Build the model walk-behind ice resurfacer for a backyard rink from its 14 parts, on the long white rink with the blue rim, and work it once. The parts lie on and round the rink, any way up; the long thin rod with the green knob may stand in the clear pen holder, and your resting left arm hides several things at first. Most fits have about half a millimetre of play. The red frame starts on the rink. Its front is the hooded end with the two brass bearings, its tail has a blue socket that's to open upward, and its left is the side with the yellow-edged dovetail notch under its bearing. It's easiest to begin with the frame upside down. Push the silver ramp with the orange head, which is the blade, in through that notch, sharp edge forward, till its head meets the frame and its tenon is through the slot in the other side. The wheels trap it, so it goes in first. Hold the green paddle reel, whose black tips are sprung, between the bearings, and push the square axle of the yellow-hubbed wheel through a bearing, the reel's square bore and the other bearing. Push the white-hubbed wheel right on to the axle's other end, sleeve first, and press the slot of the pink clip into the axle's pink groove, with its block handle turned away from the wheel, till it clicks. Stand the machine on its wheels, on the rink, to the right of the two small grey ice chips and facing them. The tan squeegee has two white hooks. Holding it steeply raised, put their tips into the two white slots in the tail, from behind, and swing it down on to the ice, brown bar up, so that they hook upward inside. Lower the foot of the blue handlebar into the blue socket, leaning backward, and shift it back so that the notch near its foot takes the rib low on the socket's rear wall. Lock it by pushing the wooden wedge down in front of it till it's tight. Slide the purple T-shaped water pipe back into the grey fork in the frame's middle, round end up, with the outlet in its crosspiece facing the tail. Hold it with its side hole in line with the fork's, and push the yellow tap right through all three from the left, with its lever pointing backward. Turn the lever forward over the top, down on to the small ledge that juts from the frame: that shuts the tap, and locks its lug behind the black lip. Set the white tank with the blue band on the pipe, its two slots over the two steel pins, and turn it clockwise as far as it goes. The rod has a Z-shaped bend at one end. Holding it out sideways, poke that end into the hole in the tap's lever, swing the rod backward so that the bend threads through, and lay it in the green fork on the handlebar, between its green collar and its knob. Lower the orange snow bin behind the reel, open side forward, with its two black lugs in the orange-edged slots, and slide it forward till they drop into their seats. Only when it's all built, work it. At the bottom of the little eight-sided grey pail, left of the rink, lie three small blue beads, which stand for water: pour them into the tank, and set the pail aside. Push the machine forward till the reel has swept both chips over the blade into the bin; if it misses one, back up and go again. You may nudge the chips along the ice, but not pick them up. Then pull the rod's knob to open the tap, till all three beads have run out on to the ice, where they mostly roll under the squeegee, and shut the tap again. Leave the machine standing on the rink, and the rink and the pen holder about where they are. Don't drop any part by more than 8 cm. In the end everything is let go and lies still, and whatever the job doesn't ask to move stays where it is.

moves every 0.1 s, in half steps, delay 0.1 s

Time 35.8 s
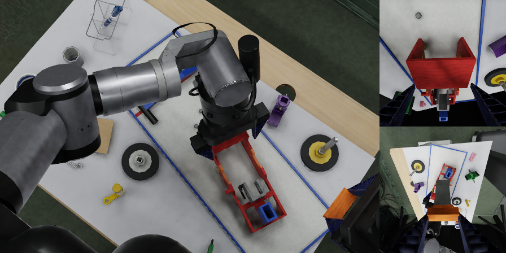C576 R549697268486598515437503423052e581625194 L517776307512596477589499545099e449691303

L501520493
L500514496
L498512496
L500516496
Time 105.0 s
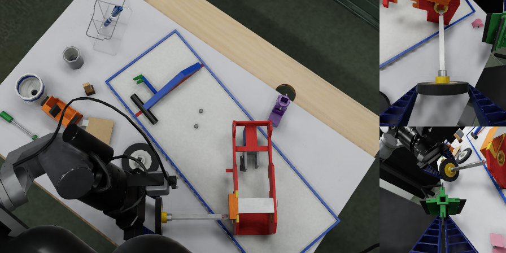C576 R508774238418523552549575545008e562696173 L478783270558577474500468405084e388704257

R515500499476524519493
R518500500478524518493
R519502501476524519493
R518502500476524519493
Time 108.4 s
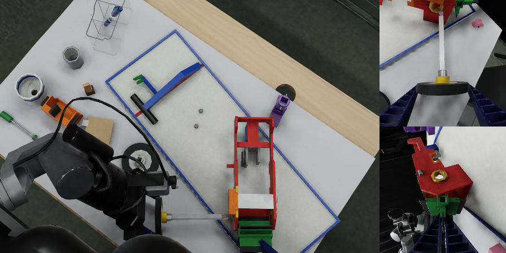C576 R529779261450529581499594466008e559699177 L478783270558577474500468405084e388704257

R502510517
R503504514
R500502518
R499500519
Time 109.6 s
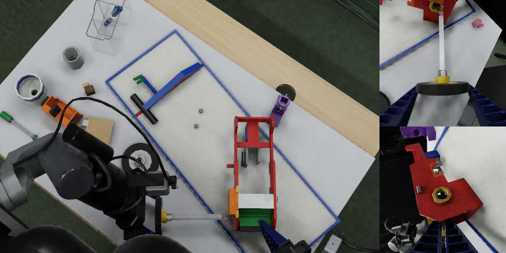C576 R530781270450529581499594466008e557703186 L478783270558577474500468405084e388704257

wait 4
R499500498500504500493
R500500504
R500500509
R503500510
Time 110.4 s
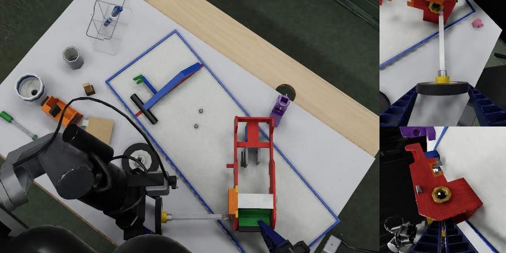C576 R529781270451529582499594466008e556703185 L478783270558577474500468405084e388704257

R503500505
hold
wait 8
L504500503
L506500508500502500490
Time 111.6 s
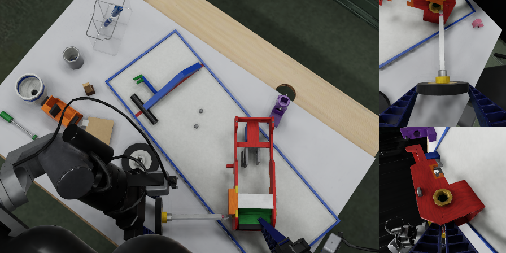C576 R530781271451529582498594466008e556703186 L478783270558577474500468405084e388704257

L504500507
L504500507
L503500510498504501490
L503500510
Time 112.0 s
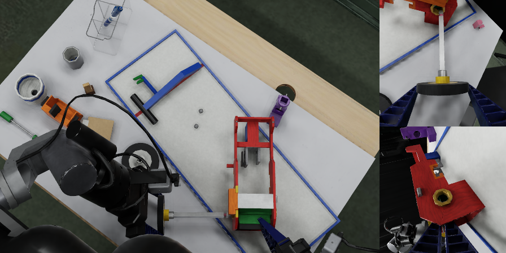C576 R530781271451529582498594466008e556703186 L480783271557577473499467405084e389705259

L501502511
L503502510
L502500508502502499490
L506500503
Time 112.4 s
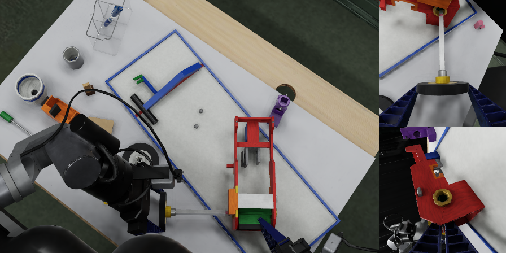C576 R530781271451529582498594466008e556703186 L480783273557577472498467406084e390706261

L510500502
L510500502
L509500500
L511502499
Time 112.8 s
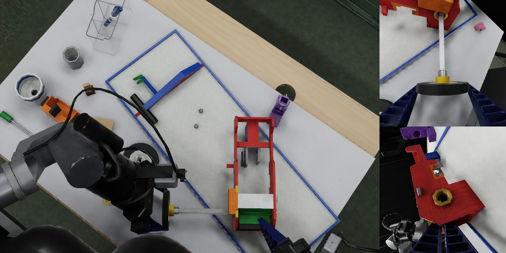C576 R530781271451529582498594466008e556703186 L482783274557577472497468405084e392706262

L511500499
L509500500
L511500499
L511500499
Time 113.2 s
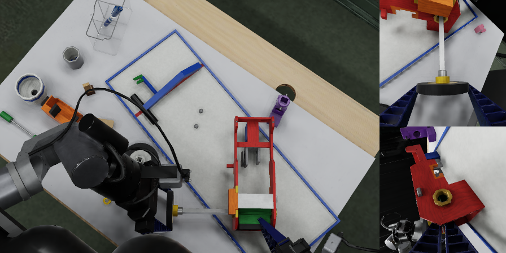C576 R530781271451529582498594466008e556703186 L484783274557577472497468405084e393707262

L511500499
L512500498
L511500499
L511500499
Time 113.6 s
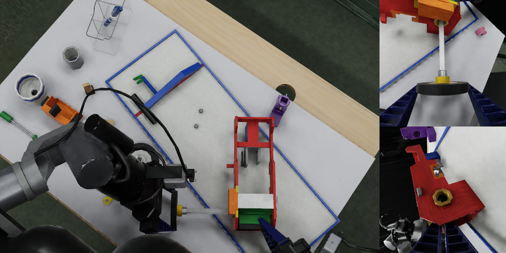C576 R530781271451529582498594466008e556703186 L486783274557577472497468405084e395708262

L512500498
L511500499
L506500499
hold
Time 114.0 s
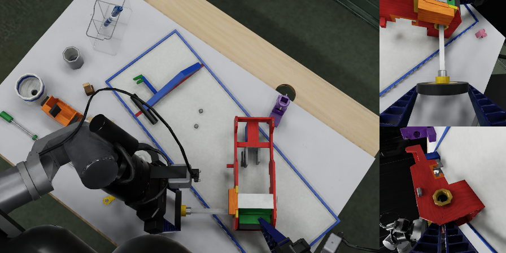C576 R530781271451529582498594466008e556703186 L488783274557577472497468405084e396709263

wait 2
L508500498
R498500501 L515500499
L520498499
L520498499
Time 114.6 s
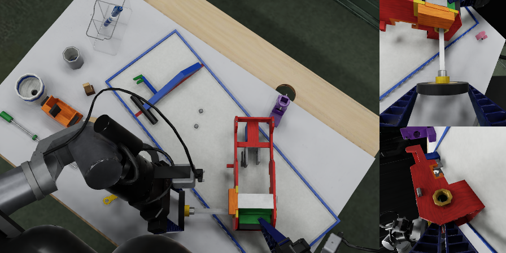C576 R530781271451529582498594466008e556703186 L491783274557577472497468405084e398709263

L520500499
L512500498
L512500498
L517500498
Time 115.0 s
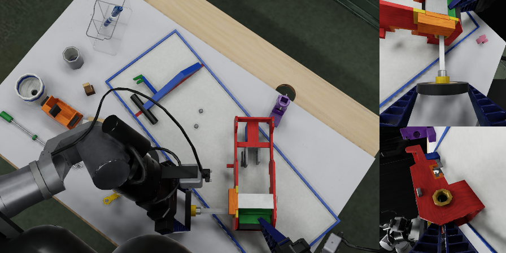C576 R530781271451529582498594465008e556703186 L494784274557577472497468405084e401711264

L521498498
L521498498
L521498498
L512500498
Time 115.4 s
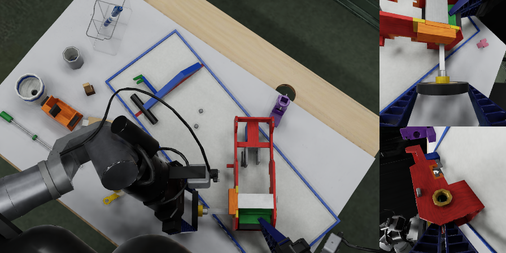C576 R530781271451529582498594465008e556703186 L497784274557578472498468405084e404712264

L513500500
L520498499
L521498498
L517498498
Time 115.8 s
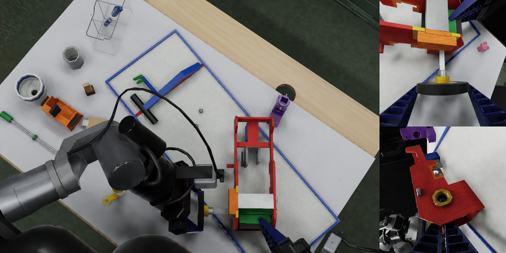C576 R530781271451529582498594465008e556703186 L501784274557578472498468405084e406712265

L517498498
L520498499
L521500498
L517500498
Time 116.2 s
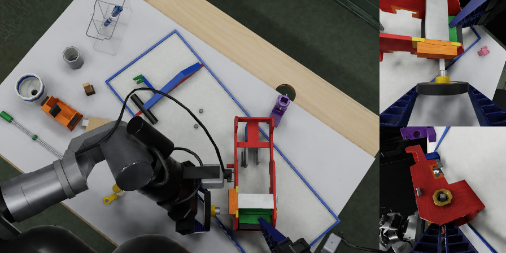C576 R530781271451529582498594466008e556703186 L504784273557578472498468405084e409713266

L517498498
L520498499
L520498499e509498518
L515500499e505498518
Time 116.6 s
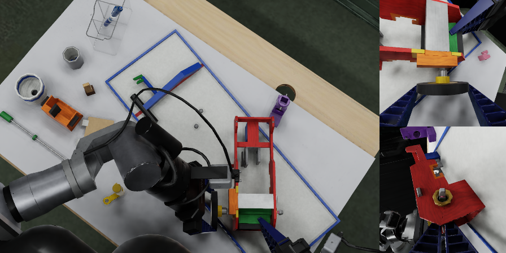C576 R529781271451529582498594466008e556703186 L508783273557577472498468405084e412714266

L512500498
L512498498
L515498499
L515500499
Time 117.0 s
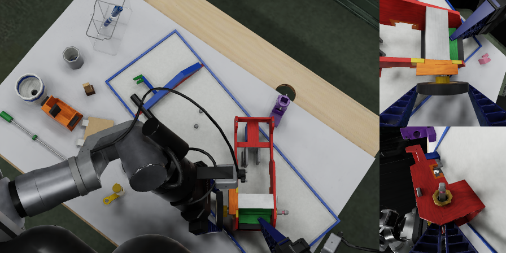C576 R529781271451529582498594466008e556703186 L510784273557578472497468405084e414714269

L515500499
L511498499e501496515
L504498498e496496514
hold
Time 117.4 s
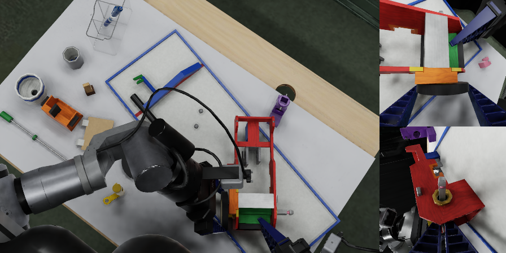C576 R530781271451529582498594466008e556703186 L512784273557577472498468405084e415714270

hold
hold
R500500500499500498516 L502500499500498500516
R500500500499500498516 L502500499500498500516
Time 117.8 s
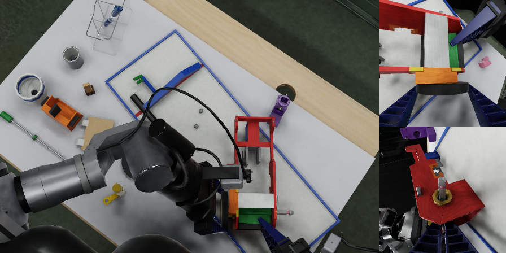C576 R529781271451529582498594466009e556703186 L512784273557578472498468405085e415714271

R502500499500500500512 L499500498500500500513
R503504496
R504504498
hold
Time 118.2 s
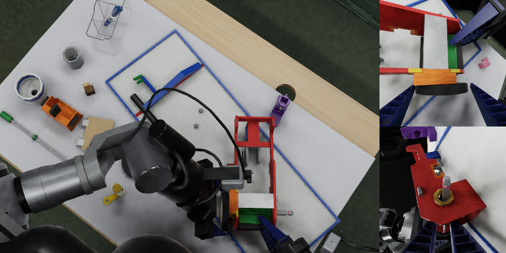C576 R529781272451529582498594466023e557703185 L513783273557577472498468405099e415714270

hold
L481478510
L463456520
L461452525503498501500
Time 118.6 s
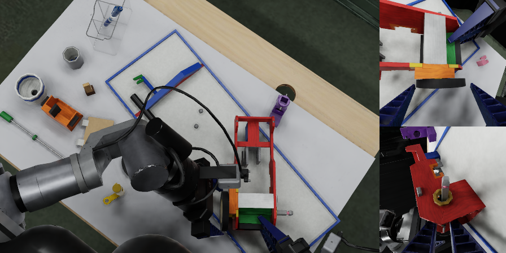C576 R529781271451529582498594466023e556703185 L510781274557578472498468405099e413713271

L456462528507496505460
L447470533509494509460
L450474533509494509463
L448482534511496508483
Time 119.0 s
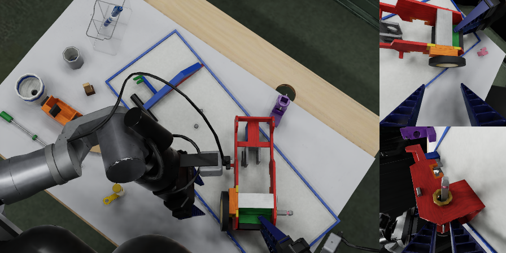C576 R529781271451529582499594465023e556703185 L500773280554581477502472404059e404710273

L443488537512494510494
L442492535511494512500
L444498535512494510500
L441506538513494511500
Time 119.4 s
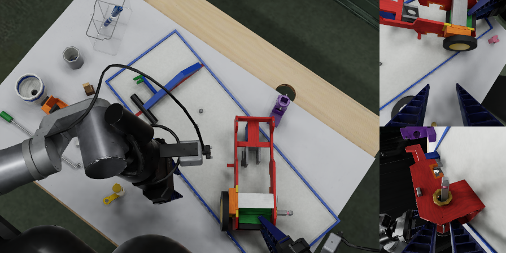C576 R530781271451529582499594465023e556703186 L488771287548587486507480402048e397706273

L444510535511494512500
L446514535512494510500
L444520535512492510500
L448520530509494509500
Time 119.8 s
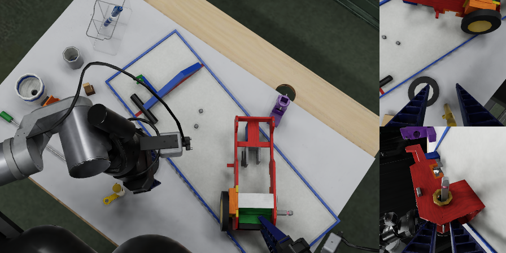C576 R530781271451529582499594465023e556703186 L476774294541591496513489401048e391703272

L471512518506496506500
L475514518505496504500
L474516516505496504500
L473518517506498506500
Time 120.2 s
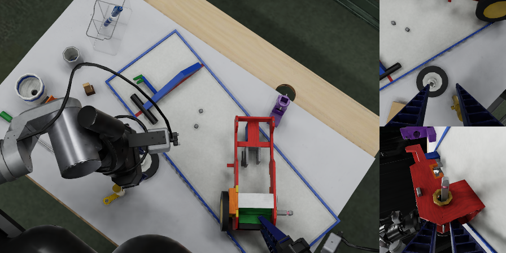C576 R530781271451529582499594465023e556703186 L470777298538593501516494401048e387701271

L480514513505498504500
L481512510
L484510508502498504500
L487508509
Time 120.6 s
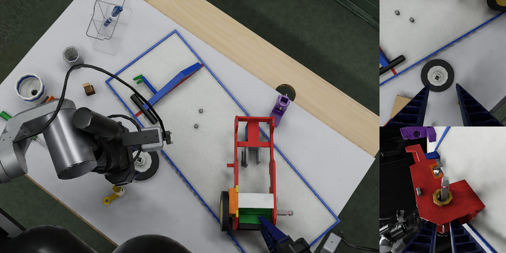C576 R530781271451529582499594465023e556703186 L466779300535593504517498401048e386701270

L489508508
L489508508501498502500
L489508508502498504500
L492506506
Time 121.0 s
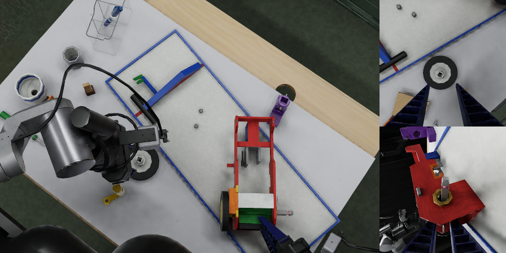C576 R530781271451529582499594465023e556703186 L464780301534594505517499402048e386700270

L495504503
L496502502
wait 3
L501510502
L504516503
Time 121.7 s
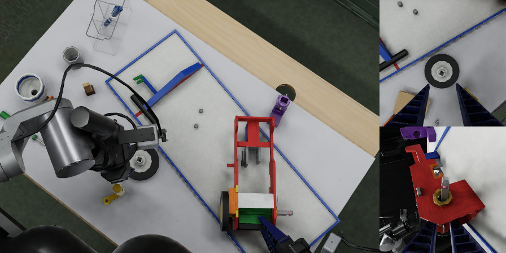C576 R530781271451529582499594465023e556703186 L463781302533594505518499402048e386700270

L507518501502498499500
L510518502
L508518498
L505512502
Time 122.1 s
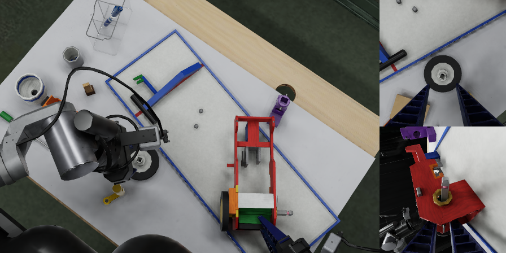C576 R530781271451529582499594465023e556703186 L464785302533594506519500402048e387702269

L507512501
L509514500
L509516500
L508514502
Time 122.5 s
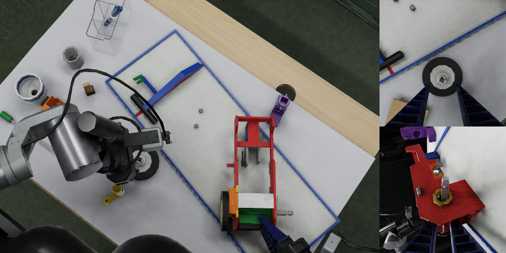C576 R530781271451529582499594465023e556703186 L465788302533594506519500402048e389703269

L505512502
L505512502
L507512501
L507512501
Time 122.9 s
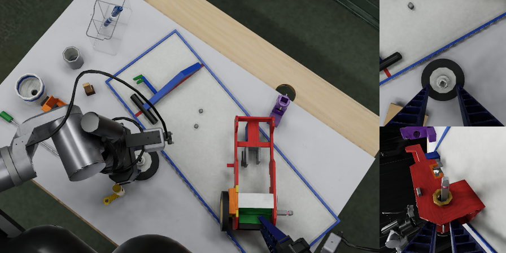C576 R530781271451529582499594465023e556703186 L466790303533594506519500402048e390704269

L507508501
L504502500500500500460
L503500501500500500460
L503500501500500500467
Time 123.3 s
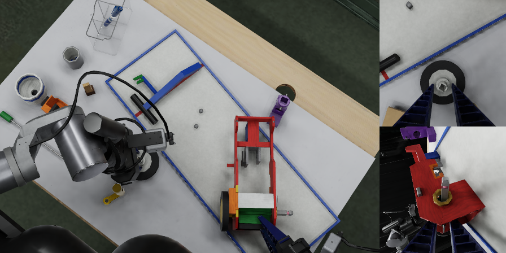C576 R530781271451529582499594465023e556703186 L466792303533594506519500402029e391704269

L503500501500500500477
L502500499500500500477
L502500499500500500477
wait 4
R516490478503500496500 L509470500498498496490
R533480455504498495500 L515440499497496495490
